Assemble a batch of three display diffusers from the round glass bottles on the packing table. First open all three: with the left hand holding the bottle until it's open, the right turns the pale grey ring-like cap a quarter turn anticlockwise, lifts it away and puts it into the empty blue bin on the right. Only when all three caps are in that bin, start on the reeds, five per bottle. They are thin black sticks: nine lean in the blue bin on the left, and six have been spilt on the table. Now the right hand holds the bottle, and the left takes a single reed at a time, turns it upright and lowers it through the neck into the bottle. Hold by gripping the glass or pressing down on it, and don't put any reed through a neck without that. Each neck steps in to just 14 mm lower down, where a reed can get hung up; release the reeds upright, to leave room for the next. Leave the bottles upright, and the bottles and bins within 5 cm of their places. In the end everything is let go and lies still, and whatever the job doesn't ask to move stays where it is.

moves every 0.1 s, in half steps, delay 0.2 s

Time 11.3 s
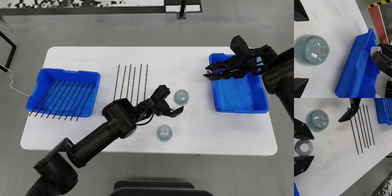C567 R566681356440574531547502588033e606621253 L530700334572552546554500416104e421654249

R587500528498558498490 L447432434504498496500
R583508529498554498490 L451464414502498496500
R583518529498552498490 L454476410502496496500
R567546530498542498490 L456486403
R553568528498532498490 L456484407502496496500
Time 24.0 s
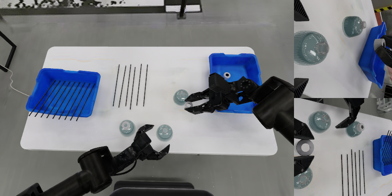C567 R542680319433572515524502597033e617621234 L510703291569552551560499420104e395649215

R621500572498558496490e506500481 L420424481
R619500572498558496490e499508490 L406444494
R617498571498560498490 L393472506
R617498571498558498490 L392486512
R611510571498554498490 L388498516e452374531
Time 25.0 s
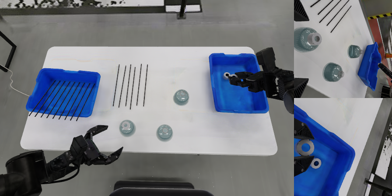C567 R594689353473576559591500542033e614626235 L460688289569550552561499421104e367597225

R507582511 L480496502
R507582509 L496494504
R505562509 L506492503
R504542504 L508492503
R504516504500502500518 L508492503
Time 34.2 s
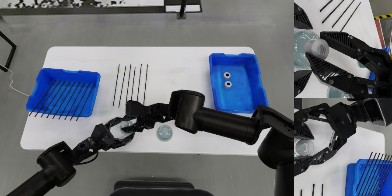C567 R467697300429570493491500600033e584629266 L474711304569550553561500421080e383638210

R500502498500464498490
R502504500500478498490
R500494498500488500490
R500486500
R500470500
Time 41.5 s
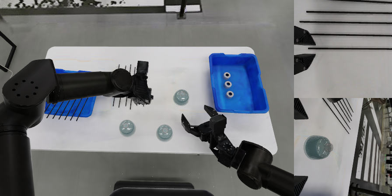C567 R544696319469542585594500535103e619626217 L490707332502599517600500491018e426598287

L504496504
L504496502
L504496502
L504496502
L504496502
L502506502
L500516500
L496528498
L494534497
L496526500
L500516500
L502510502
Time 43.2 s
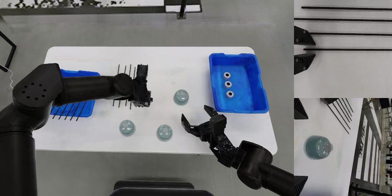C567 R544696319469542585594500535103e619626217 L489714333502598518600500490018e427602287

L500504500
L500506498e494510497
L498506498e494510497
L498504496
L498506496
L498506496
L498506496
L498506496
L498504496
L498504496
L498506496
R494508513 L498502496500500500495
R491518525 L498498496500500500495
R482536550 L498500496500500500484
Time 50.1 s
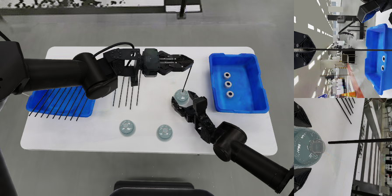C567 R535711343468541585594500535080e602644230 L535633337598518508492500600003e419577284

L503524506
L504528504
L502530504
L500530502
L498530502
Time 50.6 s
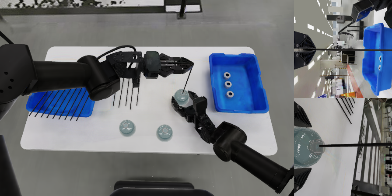C567 R535711343468541585594500535080e602644230 L536639338598518508492500600003e421580285

L502526500
L504526496
L509526491502498502498
L513526487504498502498
L511526487
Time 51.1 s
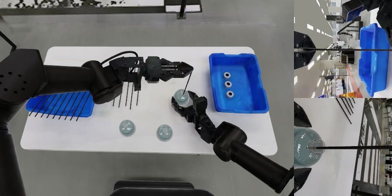C567 R535711343468541585594500535080e602644230 L537646337598519509491499600003e423585287

L505532491
L500534498
L498534500
L498524500
L498518500
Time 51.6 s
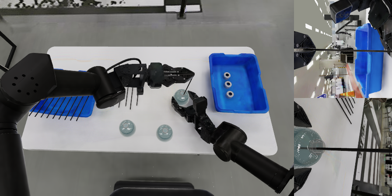C567 R535711343468541585594500535080e602644230 L539652335598519509491498600003e425589287

L498508500
L498504500e492508499
Le492506499
hold
hold
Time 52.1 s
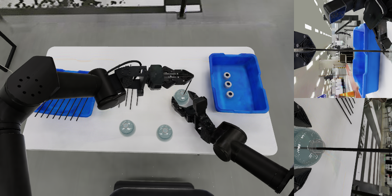C567 R535711343468541585594500535080e602644230 L539654335598519509491498600003e425591287

hold
L498502500500500500514
L498500500500500500509
L488488501496500500507
L476476499492498497500
L451474503471490489500
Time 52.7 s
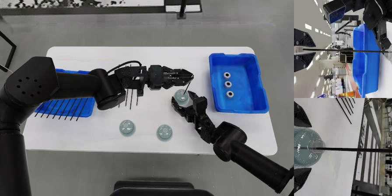C567 R535711343468541585594500535080e602644230 L538654335598519508491500600011e422592286

L431482502452484481500
L423502504439476473500
L428518500433474470500
L434534497431472468500
L437534501433468468500
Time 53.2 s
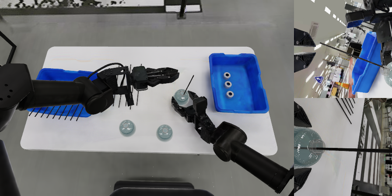C567 R535711343468541585594500535080e602644230 L521652337598507519479544587011e409594281

L444540498433468468500
L446538500433466466500
L448540498435464467500
L450540498437462467500
L454542497439462467500
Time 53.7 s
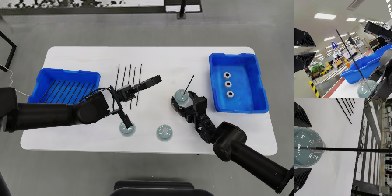C567 R535711343468541585594500535080e602644230 L505662339587500549479590537011e396604272

L456542497439460467500
L458540497439458469505
L460538498441456469505
L464536498441454469505
L466536496443452472500
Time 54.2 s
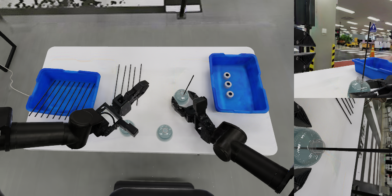C567 R535711343468541585594500535080e602644230 L492674339564514576505598479015e390612264

L470530497447452474500
L474528495449454474500
L480524498451456474500
L482522498452456477500
L484520500454454481500
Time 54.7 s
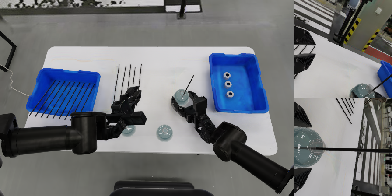C567 R535711343468541585594500535080e602644230 L483685338534545583544570444017e391618262

L482520502456454483500e529506525
L486518502456454483500e531500528
L483518504454452483500
L489518505452448483500
L488522503449446484500
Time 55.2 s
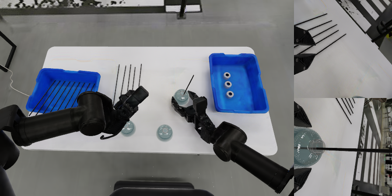C567 R535711343468541585594500535080e602644230 L479692335512575565577534446017e398621267

L498526498447444484500
L500526498445442484500
L508540503455452489500e553496532
L507552511466462494500e553496528
L503546506480480498500
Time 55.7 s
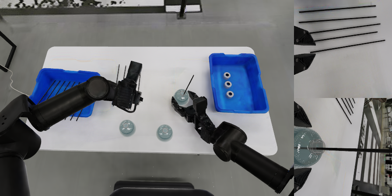C567 R535711343468541585594500535080e602644230 L480699334502596526598503482017e409623274

L499530506492492499500
L498514502
L502506498
hold
hold
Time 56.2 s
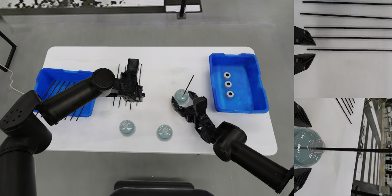C567 R535711343468541585594500535080e602644230 L480706335501598518600500491017e415623277

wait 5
L500506498
L500512498
L498528496
L499538494
L499534492
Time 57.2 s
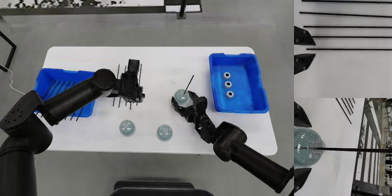C567 R535711343468541585594500535080e602644230 L481709335502598518600500490017e416623277

L498524496
L500514500
L498508500
L500504498500500500494
L500504500500500500494
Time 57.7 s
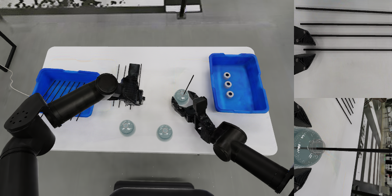C567 R535711343468541585594500535080e602644230 L480714334501598517600500490017e417625276

L500502500500500500485
L498500500500500500487
L498502498500500500493
hold
L496484498502500502500
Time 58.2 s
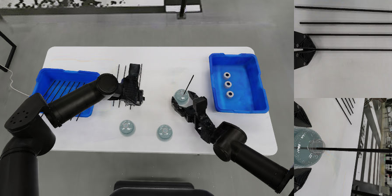C567 R535711343468541585594500535080e602644230 L481714334502598518599500490003e416625276

L494466497502502502500
L488438499511520509498
L476420499522538517498
L465438506532552524498e457446503
L454466515537560530498e460452500
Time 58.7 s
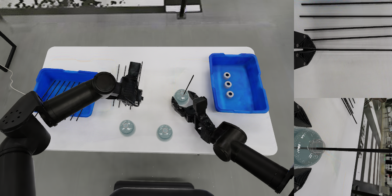C567 R535711343468541585594500535080e602644230 L477703333498597525597508477003e412621276

L451482527540562537498
L454486535540560537498
L461484542538558534498
L464480548539554532498
L474472553539550532498
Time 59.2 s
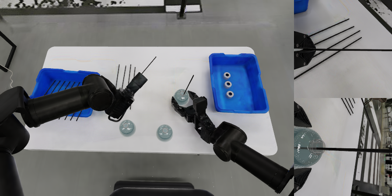C567 R535711343468541585594500535080e602644230 L465697343494578562564551443003e404612275

L480470554537548532498e482464498
L489458559538548534498e488458503
L493450562540548535498
L508440559544550535498
L511434560546552537498
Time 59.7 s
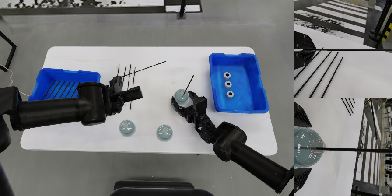C567 R535711343468541585594500535080e602644230 L462686360508549587517585450003e400604275

L525426551546552539498
L531418550548550540498
L548414536548550538498
L553412526548548538498
L567410510550550538498
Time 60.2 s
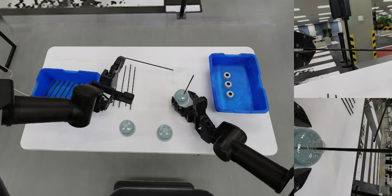C567 R535711343468541585594500535080e602644230 L471665373540517590471596495003e401593277

L572408500550550538498
L581416481550550538498
L586418467552550536498
L590430448550550536498
L592436436550550538498
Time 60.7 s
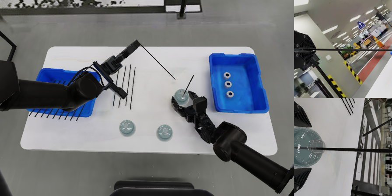C567 R535711343468541585594500535080e602644230 L492643370575499566454570554003e411580281

L594450418550550538498
L595462406550550536498
L596486394548548536498
L597500392546548535498e562462501
L585514423533536526498e546484503
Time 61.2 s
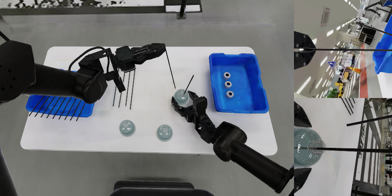C567 R535711343468541585594500535080e602644230 L517631348596507526473521594003e426568284

L572512466523520515498
L554512482511512507498
L533510492506506505498e497514506
L512506501e481514504
L504496504
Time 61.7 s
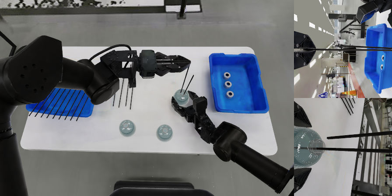C567 R535711343468541585594500535080e602644230 L533635336598519509491499600003e436565284

hold
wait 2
L502504500
L504506502
L506516505e483526506
L509522505e481536508
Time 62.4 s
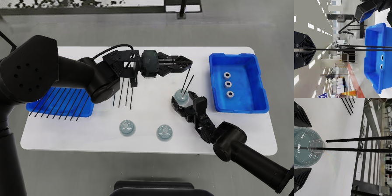C567 R535711343468541585594500535080e602644230 L534635337598518509490500600003e434568285

L507524507
L508526503
L504526500
L502524500e483532504
L506524505498500500498e483534504
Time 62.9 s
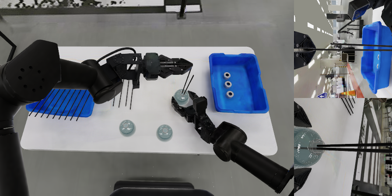C567 R535711343468541585594500535080e602644230 L536641338598518509491500600003e433574287

L509520513
L517520510498500500498
L517524510496502502498
L511526505e496532504
L506526503e488534503
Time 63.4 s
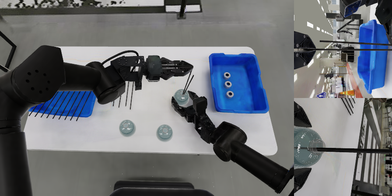C567 R535711343468541585594500535080e602644230 L538647340598519509491502600003e432581288

L502526504
L502526502
L502520500
L500514498
L500506498e486512498
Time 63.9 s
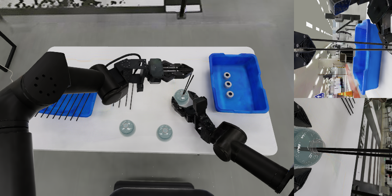C567 R535711343468541585594500535080e602644230 L539653341598519509491502600003e432588288

Le486508498
hold
hold
hold
L500500502500498502514
